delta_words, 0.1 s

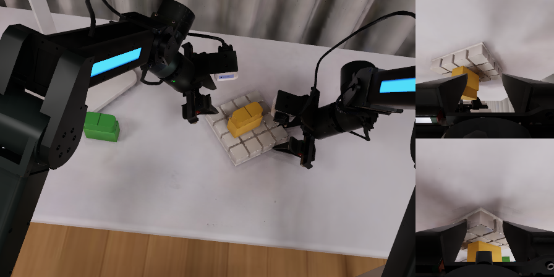R 212 721 393, -56 82 13, -24 -1 -97, 49. L 68 675 448, 62 78 6, -7 -2 100, 53. Camera 739, 8 88 47, 100 -9 0

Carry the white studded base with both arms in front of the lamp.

R right 0 open 1 L down 8 near 8 tipnear 1 cw 10 tipleft 2 open 1
